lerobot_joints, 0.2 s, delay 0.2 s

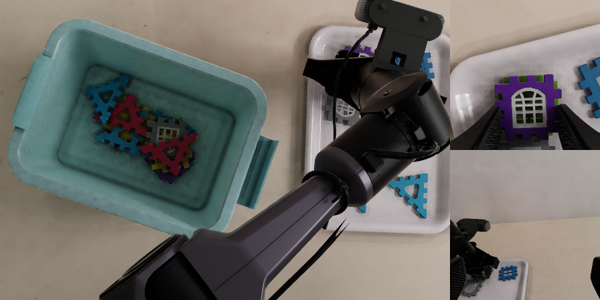R joints -3 -1 0 5 12 1, 188 -282 225, 99 11 -12, 9 -99 -12, 100. L joints -53 149 -130 16 60 -42, 404 -109 26, 36 -7 -93, -23 -97 -1, 44. Camera 264 103 729, 5 -6 -100, 3 -100 7
{"right_j1.pos": -3.1, "right_j2.pos": -0.9, "right_j3.pos": 0.1, "right_j4.pos": 5.1, "right_j5.pos": 11.8, "right_j6.pos": 1.5, "right_grip.pos": 100, "left_j1.pos": -52.7, "left_j2.pos": 148.6, "left_j3.pos": -129.9, "left_j4.pos": 15.5, "left_j5.pos": 59.6, "left_j6.pos": -42.3, "left_grip.pos": 44}

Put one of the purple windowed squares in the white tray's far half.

{"right_j1.pos": -3.1, "right_j2.pos": -0.9, "right_j3.pos": 0.1, "right_j4.pos": 5.1, "right_j5.pos": 11.8, "right_j6.pos": 1.5, "right_grip.pos": 100, "left_j1.pos": -52.7, "left_j2.pos": 148.4, "left_j3.pos": -129.6, "left_j4.pos": 15.7, "left_j5.pos": 59.5, "left_j6.pos": -42.3, "left_grip.pos": 76}
